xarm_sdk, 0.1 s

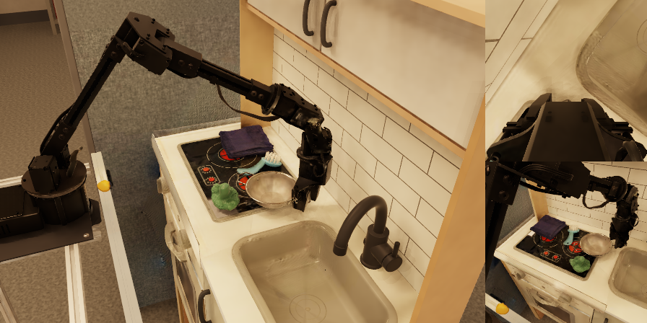R 400 -113 99, 0 0 -100, -76 -64 0, 35. Camera 90 -654 592, 28 78 -56, 94 -34 0
arm.set_servo_cartesian([399.7, -112.6, 99.4, -179.7, 0.0, -49.9])
arm.set_gripper_position(531)

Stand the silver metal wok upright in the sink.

arm.set_servo_cartesian([399.7, -113.5, 108.3, -179.6, -0.2, -49.8])
arm.set_gripper_position(0)
